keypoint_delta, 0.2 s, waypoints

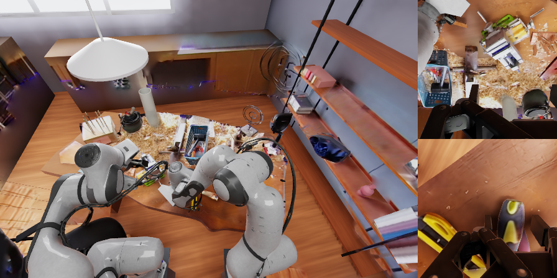R -136 1096 452, 0 100 -1, -71 1 70, 56. L -316 716 440, 0 88 47, -100 0 0, 89. Camera 1114, 2 76 64, 100 -3 0

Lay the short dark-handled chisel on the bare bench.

R500498498461500539539500461
